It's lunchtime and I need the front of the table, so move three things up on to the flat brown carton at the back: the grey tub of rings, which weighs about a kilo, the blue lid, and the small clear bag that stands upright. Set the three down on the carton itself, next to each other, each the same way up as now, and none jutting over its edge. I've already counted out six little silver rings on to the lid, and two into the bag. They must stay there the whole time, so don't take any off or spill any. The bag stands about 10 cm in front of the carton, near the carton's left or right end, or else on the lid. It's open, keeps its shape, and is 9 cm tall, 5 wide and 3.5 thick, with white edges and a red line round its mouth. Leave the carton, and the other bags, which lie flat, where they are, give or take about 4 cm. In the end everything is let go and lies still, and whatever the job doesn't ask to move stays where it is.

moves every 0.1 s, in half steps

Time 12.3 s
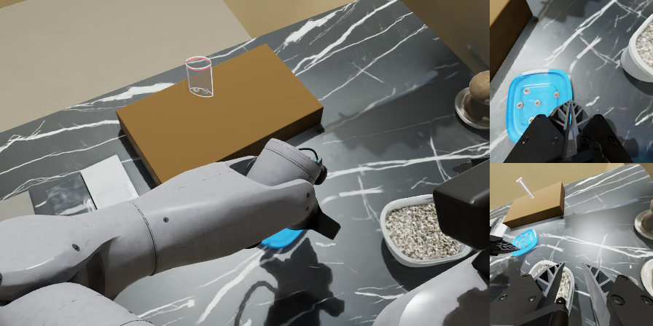C556 R584685369451576543584528547027e657595289 L520705355523593530580500440000e446618293

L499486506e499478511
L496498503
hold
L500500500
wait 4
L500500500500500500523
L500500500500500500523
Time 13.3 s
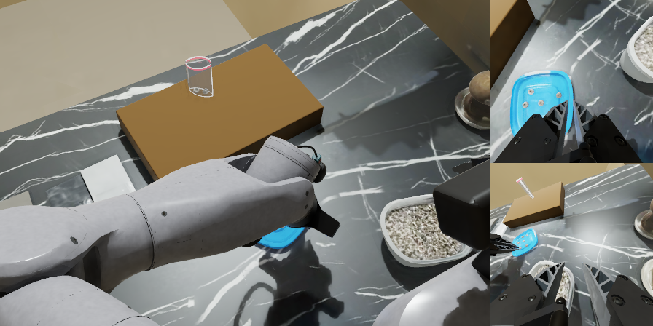C556 R584685369451576543584528547027e657595289 L520704356523592531580500440008e446615294

L500500500500500500516
hold
hold
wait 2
L500506500
L501512498499502502500
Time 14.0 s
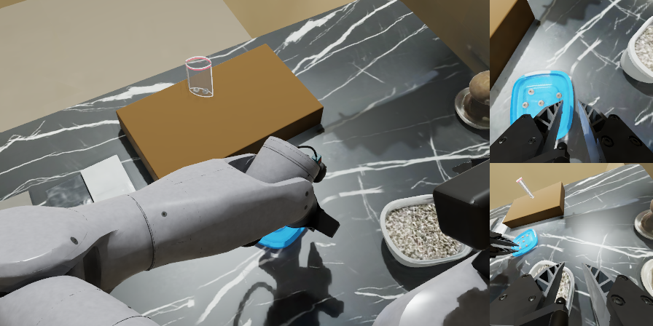C556 R584685369451576543584528547027e657595289 L520704356523592531580500440023e446615294

L500512496
L503512495498504499500e505488512
L503516495e506486514
L497512501499502502500
L501510498
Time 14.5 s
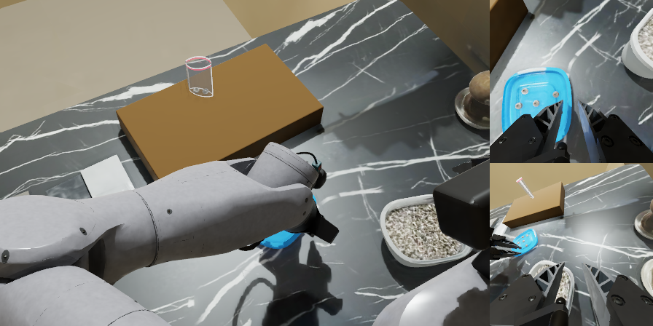C556 R584685369451576543584528547027e657595289 L520707355524593529579499438023e447613296

L500512500499502502500
L501514498
L501514498
L501512498
L501514498
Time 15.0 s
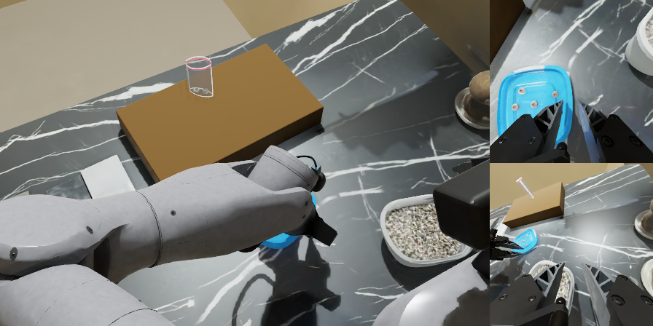C556 R584685369451576543584528547027e657595289 L520710355523593529578500438023e448614297

L503514499
L503514499e507498508
L500500500
L500500500500500500500
hold
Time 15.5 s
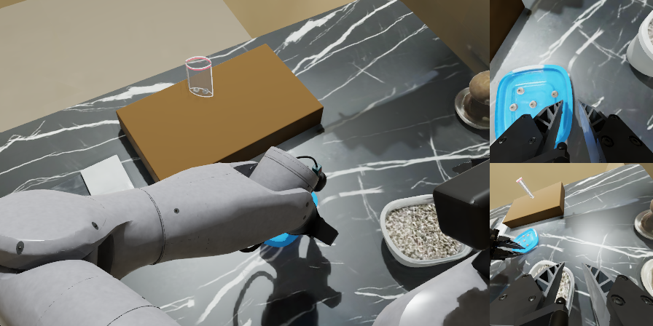C556 R584685369451576543584528547027e657595289 L521711356524592530578500438023e449614298

hold
L501502498500500500477
L501502498500500500477
L501502498500500500490
L501502498500500500494
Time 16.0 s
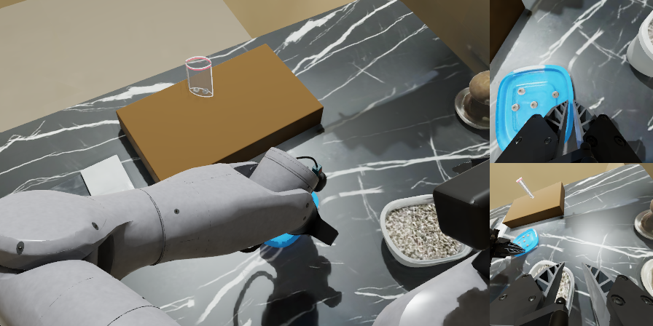C556 R584685369451576543584528547027e657595289 L521711356524592530578500438007e449614297

L501502498500500500494
L498502499500500500494
L498502499
L499502497
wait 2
L498496499
L498492499
L500482500
L500470504
L501462507
L500458509
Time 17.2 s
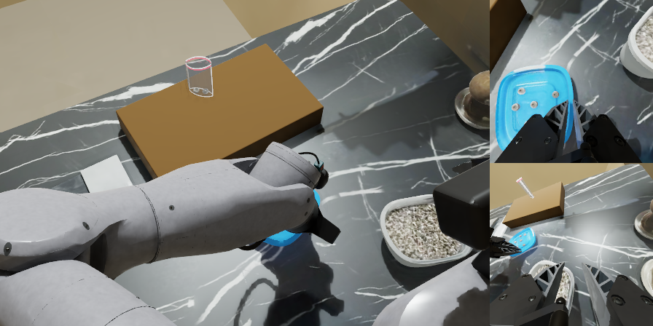C556 R584685369451576543584528547027e657595289 L521706355524593529578500438007e447612297

L501472507
L500486509
L499494506
L499494506
L499494506
L499494506
L500496504
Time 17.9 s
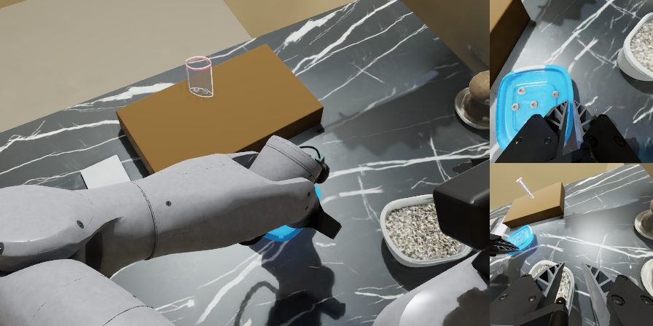C556 R584685369451576543584528547027e657595289 L521704355524592530578500438007e447610297

hold
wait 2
L493482505
L485466510
L468448526500506500494
L452440535500510500494
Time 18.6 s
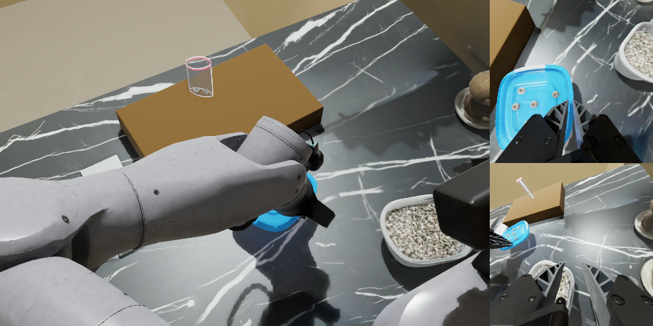C556 R584685369451576543584528547027e657595289 L518698357525593528576498436007e445606296

L418452560504518502494
L399468571504526502494e498432504
L383488576501526503494e509444514
L383496576502528505494
L391504569502526505494
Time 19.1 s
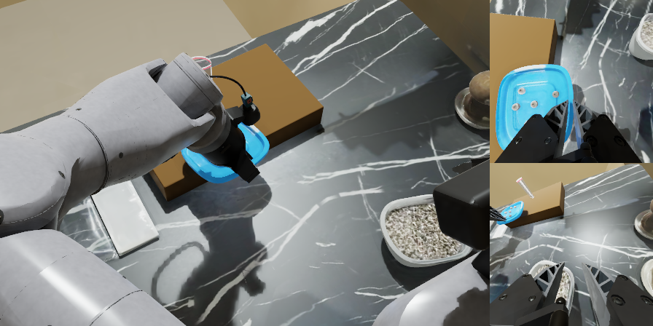C556 R584685369451576543584528547027e657595289 L492690375533592521557499418007e446594298

L399504566501526503494
L419516554501520503494
L435528545501512503494
L465534522499508502494
L480534512
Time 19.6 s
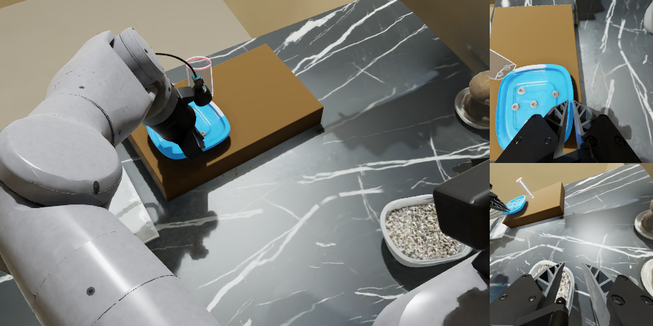C556 R584685369451576543584528547027e657595289 L476694386534592518545500411007e454598306

L496530503
L500524500
L504514497
L502508496
L502504496
